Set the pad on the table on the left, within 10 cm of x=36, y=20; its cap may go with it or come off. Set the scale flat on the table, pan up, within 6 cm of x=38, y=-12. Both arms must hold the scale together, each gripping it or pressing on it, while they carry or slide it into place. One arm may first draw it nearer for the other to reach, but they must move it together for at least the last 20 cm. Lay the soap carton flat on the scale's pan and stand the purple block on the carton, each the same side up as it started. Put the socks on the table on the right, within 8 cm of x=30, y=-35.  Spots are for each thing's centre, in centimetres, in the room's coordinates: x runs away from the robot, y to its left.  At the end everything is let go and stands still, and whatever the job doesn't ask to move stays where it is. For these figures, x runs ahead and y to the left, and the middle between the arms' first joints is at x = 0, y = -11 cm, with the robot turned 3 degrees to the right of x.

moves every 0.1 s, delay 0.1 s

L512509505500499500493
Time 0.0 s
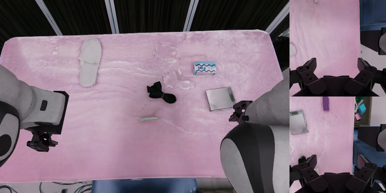C569 R558639273499600498498498400085e554553156 L434638280502600499495499400085e428552163

L524518510500498500493
L542533518500497500486
L558546523499496500493
L567556526498496500487
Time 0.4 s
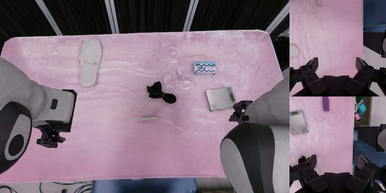C569 R558639273499600498498498400085e554553156 L442643284501600502496502400071e429550168

L570560527497495500493
L570560528497495499486
L570558530497494499492
L570556532497494498486
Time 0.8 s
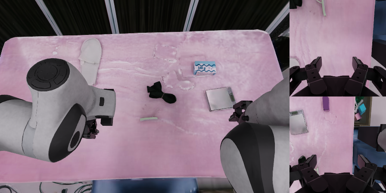C569 R558639273499600498498498400085e554553156 L461659291499600502500502400057e433546186

L571555533497494498493
L569556532497494499489
L566557532497495500500
L558556529498496501500
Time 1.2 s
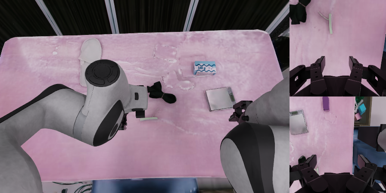C569 R558639273499600498498498400085e554553156 L481673299500600501505501400046e438546209

L552555528499496501500
L538552522499497500500
L527550517
L515535511
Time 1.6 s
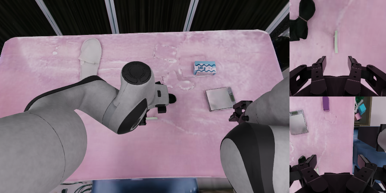C569 R558639273499600498498498400085e554553156 L494688305501600500508500400046e443551227

L507521508
L502509506
L500503506
L499502505
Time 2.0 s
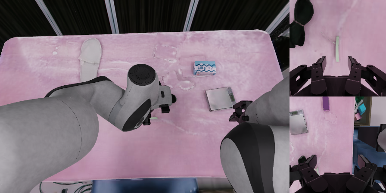C569 R558639273499600498498498400085e554553156 L496693306502600499508499400046e445554234

L499502504
L499503502
L500503501
L501503501
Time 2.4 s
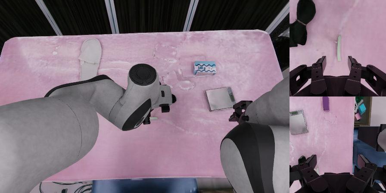C569 R558639273499600498498498400085e554553156 L496693307500600500508500400046e445554234

L501503501
L501502501
hold
hold
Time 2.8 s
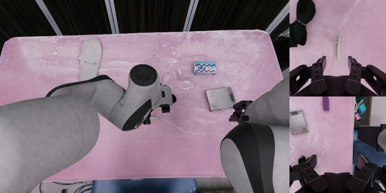C569 R558639273499600498498498400085e554553156 L496693307500600500509500400046e445555234

hold
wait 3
L501506498
L503512497
L504517496
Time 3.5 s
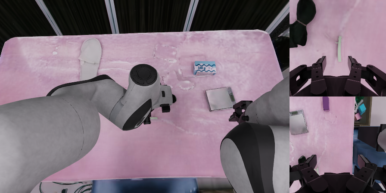C569 R558639273499600498498498400085e554553156 L496694307500600500508500400046e445555235

L504521496
L503522496
L502522497
L501521499
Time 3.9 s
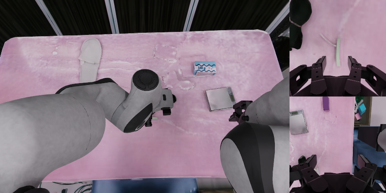C569 R558639273499600498498498400085e554553156 L497700306500600500508500400046e447558238

L501520500
L501519501
L501518501
L501513501
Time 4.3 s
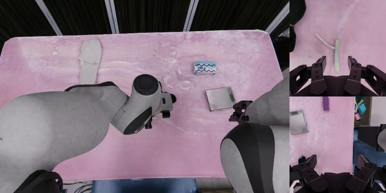C569 R558639273499600498498498400085e554553156 L497706305500600500508500400046e448560242

L501508501
L501502502
L501499502
L501498502
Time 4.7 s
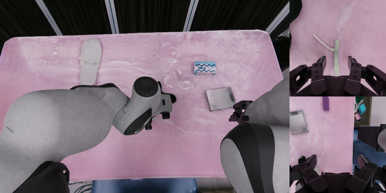C569 R558639273499600498498498400085e554553156 L497709305500600499508499400046e449562244

L501498501
L500498500500499501460
L500498500500500501460
L499498500500500500460
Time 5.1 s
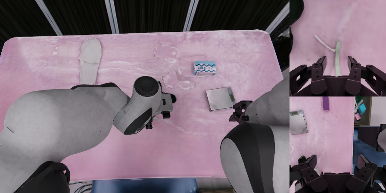C569 R558639273499600498498498400085e554553156 L498708306500600500509500400030e449562244

L499498499500500500470
L498498499500500500486
L498498499500500500491
L498498499500500500491
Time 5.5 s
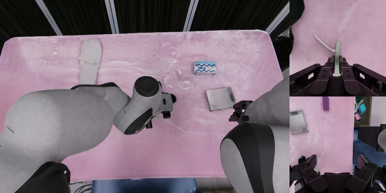C569 R558639273499600498498498400085e554553156 L498708306500600500509500400009e449562244

L499498499500500500491
L499498499
L499498499
L499498499
L499498499
L499498499
L499498499
L499498499
L499499498
L499499498
L499500498
L499500498
hold
L496485498
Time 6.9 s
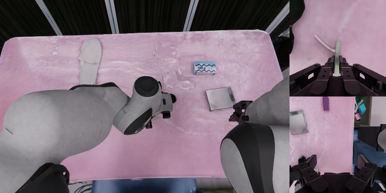C569 R558639273499600498498498400085e554553156 L498708306500600500509500400009e449561243

L493470498
L471461493
L452457487
L432467480
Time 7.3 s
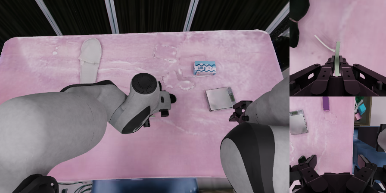C569 R558639273499600498498498400085e554553156 L492700306499600501509501400009e445557237

L420478475
L416489472
L418495473
L420498476
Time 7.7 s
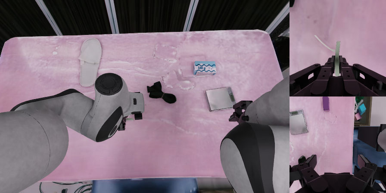C569 R558639273499600498498498400085e554553156 L466695299498600499509499400009e438550225

L421499479
L422499481
L423498483
L428500485502500498491
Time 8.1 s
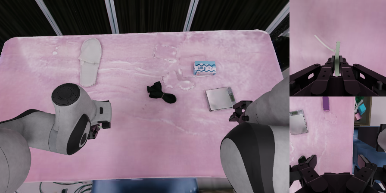C569 R558639273499600498498498400085e554553156 L440696291498600498509498400009e433547217

L432502487502500498491
L442507490503501498491
L449511492503501499491
L466518496
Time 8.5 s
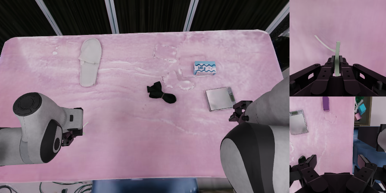C569 R558639273499600498498498400085e554553156 L420697286499600498510498400009e429546215

L480524500
L491526504
L496527506
L497525508
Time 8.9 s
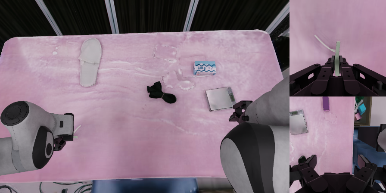C569 R558639273499600498498498400085e554553156 L415701284499600500511500401009e427547217

L497522509
L497518510
L496516511
L496513511
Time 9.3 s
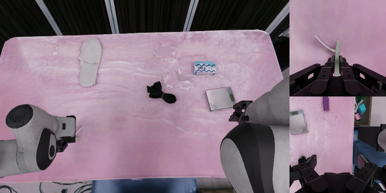C569 R558639273499600498498498400085e554553156 L415705283499600499510500401009e426548222

L496512512
L496511512
L496510512
L496509512
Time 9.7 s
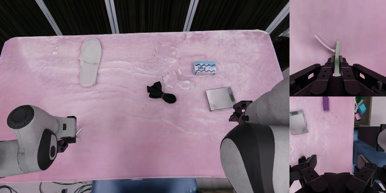C569 R558639273499600498498498400085e554553156 L415705283499600499510500401009e426549223

L496509512
L496509512
L496509509
L497508506
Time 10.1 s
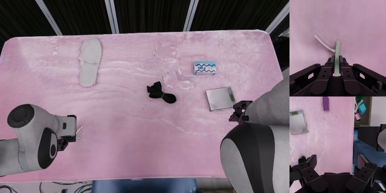C569 R558639273499600498498498400085e554553156 L415706285499600501509501400009e425550225

L499506502
L500502500
hold
L501497499
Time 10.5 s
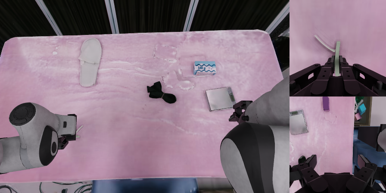C569 R558639273499600498498498400085e554553156 L414708286499600500508500400009e425551228

L501497499
L501497499
L501497499
L501497499
L501497499
L501497499
L501497499
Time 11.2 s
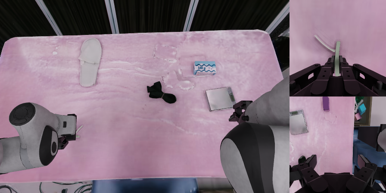C569 R558639273499600498498498400085e554553156 L414708286499600500509500400009e425551228

L501497499
L501497499
L501498499
L501498498
L500499497
L500499497
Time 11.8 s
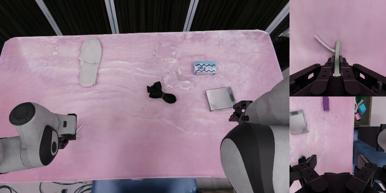C569 R558639273499600498498498400085e554553156 L414708286499600500509501400009e425551228

L500500498
hold
hold
hold
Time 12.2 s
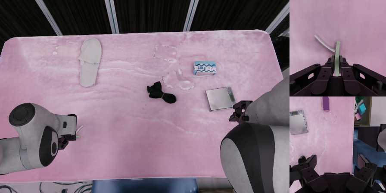C569 R558639273499600498498498400085e554553157 L414708286499600500509500400009e425550227

hold
R509510512500499501500 L500499500500500500537
R518520523 L500498500500500500537
R531536540500497502500 L503482501500500499537
R543549552499496502500 L507466501499500499526
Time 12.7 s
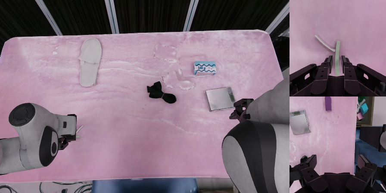C569 R560641278498600501499501400085e555551163 L414707286500600500509500400032e426550225

R551558561497495502500 L531459508500500498514
R554562566496494502500 L554457515501500497500
R555562569496494502492 L576468520501500496500
R553562570496494502492 L587481522501499496500
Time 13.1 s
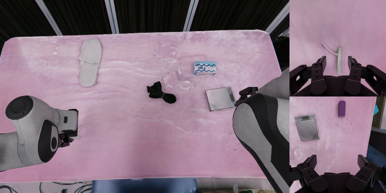C569 R574657294495600501504501400084e558546186 L425696289503600501508501400046e429547216

R551561571497495503487 L589492524500498495500
R549560571498495504494 L588499526499497495500
R548560569499495504489 L587502528498497495495
R548561568499495504494 L587505530498496495495
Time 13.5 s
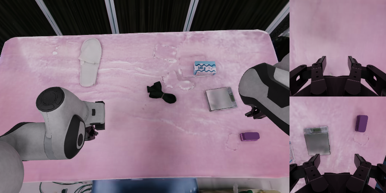C569 R588673312492600499509500400071e562549216 L452691294507600504508503400046e435546214

R543562561499496503488 L589508531497496495488
R539563555500496503494 L590510531497496494493
R528561543500497503493 L591510532497497494487
R519557534501497503500 L592510532497497494493
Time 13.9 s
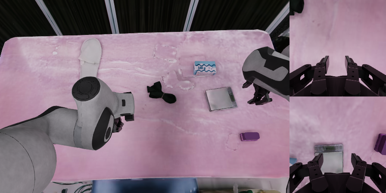C569 R600691327490599498513499401059e566560238 L477689302512599505509504400034e439549221

R509546523 L592510532497496494487
R504536515 L592510532497496495493
R500521510 L592511532497497495487
R499510507 L591511533497498496493
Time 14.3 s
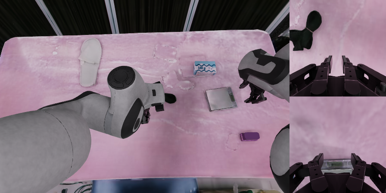C569 R603703331489599497515498401058e569569248 L504687309519598504511502401021e446553230

R499503506 L591512534498498496487
R500501506 L590512535498497496493
R500501505 L590513535499497497487
R500502504 L589514535499497497493
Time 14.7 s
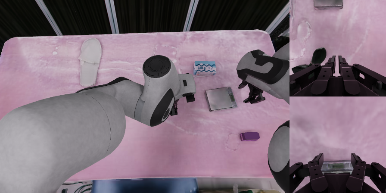C569 R603704332489599497515499401058e569570249 L531686315525597504512501401008e454560239

R500502503 L583521535499497497493
R500503502 L576529535499497498500
R500503502 L555543531
R500502502 L537554527
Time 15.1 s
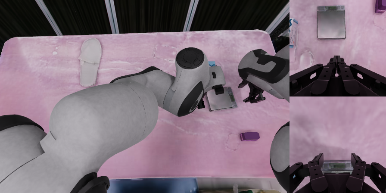C569 R603704332487599498515500401058e570570249 L554687321530595504513500401001e463570247

R500502501 L519554521
L509549517
L504534516502497501499
L503521514502498501499
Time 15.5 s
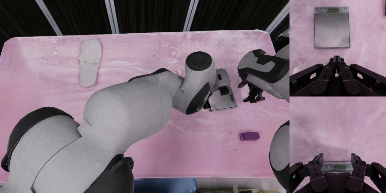C569 R603704333487599498515500401058e570570249 L558699323529596502513498401001e468579252

L503514513503498501499
L502511512502498501499
L502511511502498501499
L501512510
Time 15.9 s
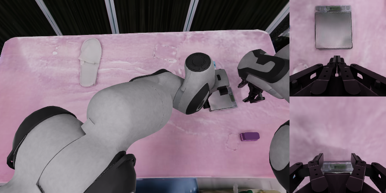C569 R603704333487599498515500401058e570570250 L559700324529596502513498401001e469581253

L501512509
L502510507
L501507505
L501502503
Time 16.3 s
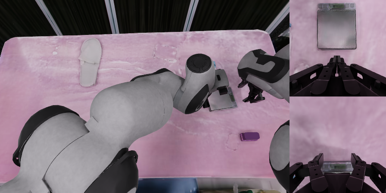C569 R603704333487599498515500401058e570570250 L559703326528596504515500401001e470583254

hold
L499496500
L499497498
L499498497
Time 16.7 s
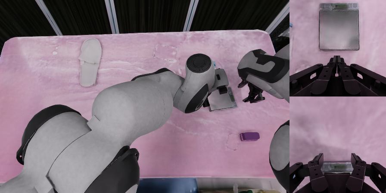C569 R603704333487599498515500401058e570570250 L559703327529596505515500401001e470584255

L499498496
L499498496
L499498497
L498498497
L498498497
L497498498
L497499498
L497499498
L498499498
L499499498
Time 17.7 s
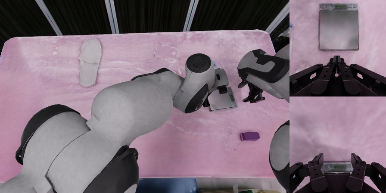C569 R603704333487599498515500401058e570570250 L559703327529596504515500401001e470584255

L499499498
hold
hold
hold
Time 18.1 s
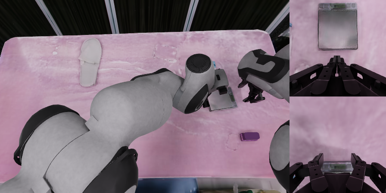C569 R603704333487599498515500401058e570570250 L559703326529596504515500401001e469583254

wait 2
R499502499 L501503501
R498505499 L502506501
R498507498 L502507502
R497509498 L503510502
R497512498 L504513503
R497513498 L505514503
R496514499 L506516504501499500499
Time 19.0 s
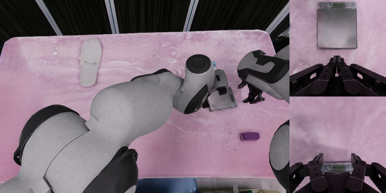C569 R603706332487599498515500401058e570571250 L558704326528596504515499401001e470583255

R496514499500499500500 L507517505
R495513500 L508516506
R496510500 L508515507
R497508501 L508514508
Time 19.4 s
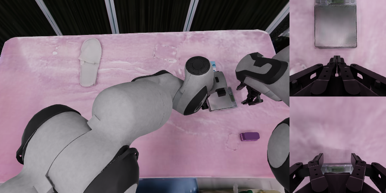C569 R602708331487599498515499401058e570571251 L558706325528596503515499401001e470584255

R497506501 L508513508
R497505501 L508513508
R497505502 L509513509
R497505501 L509514509
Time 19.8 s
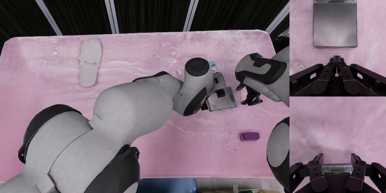C569 R602709331487599498515500401058e570572251 L558707325528596503515499401001e470585255

R498506501 L509514509
R499507500 L509514509
R500507500 L509513510
R500507500 L509511510
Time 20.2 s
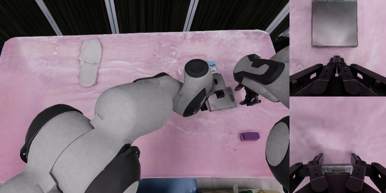C569 R601710331488599498516500401058e570572252 L558709324528596503515498401001e470586256

R501506501 L509510510
R501506501 L509509510
R501507501 L509508510
R501508501 L509508510
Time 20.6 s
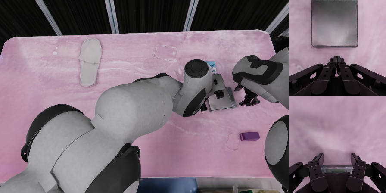C569 R601711331488599498516500401058e570573252 L558709325528596503515499401001e471586256

R501510501 L508508509
R501512501 L506507506
R500500500 L500500500
L500500500
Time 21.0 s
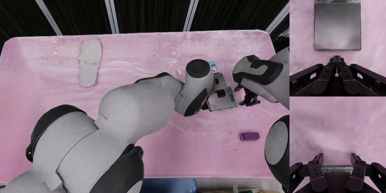C569 R601711331488599498516500401058e570573252 L560710326528596504515500401001e472587256

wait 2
R499501500 L498500499
R496501500 L499500499
R494501500
R491501500 L501500498
R489501500 L502501498
R486501500 L502501498
R482501500 L503501498
R479501499 L503501498
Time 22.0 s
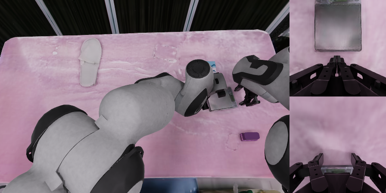C569 R601711332488599498516500401058e570573252 L560710326528596505516500401001e472587256

R477501498 L503501497
R476501497 L503501497
R475501495 L504501497
R477501494 L504501497
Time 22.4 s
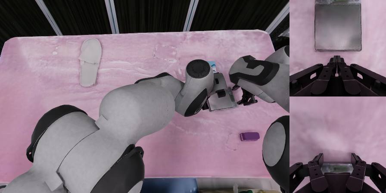C569 R598711332488599499518501402058e569572252 L560710326528596505516500401001e472587256

R478501494497502504500 L507501497499500497499
R479502493497502507500 L511500498500500495499
R477502492496502509500 L514500499500500494499
R474502492496502510500 L517500499500500493499
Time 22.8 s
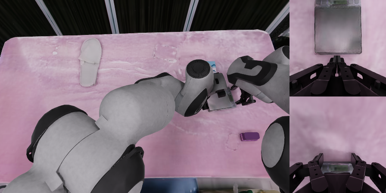C569 R597711333487599500517502402058e569572252 L560710326528596505516500401001e472587256

R472502492495501512500 L518498499500500492499
R470503492495501514500 L518495498500500491499
R469502492494501516500 L520490497500500491499
R467502493494500517500 L521486497501501491499
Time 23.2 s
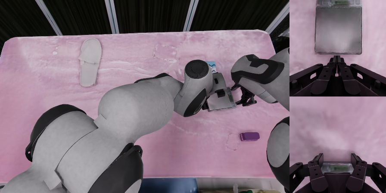C569 R597711332481598500515503401058e571572251 L560710326530595505517500401001e471587256

R466500494494499517500 L522481497501501491499
R465499494494499516500 L522478497501501491499
R464498494494499514500 L523475496501501491499
R463498494494498512500 L523474496501501491499
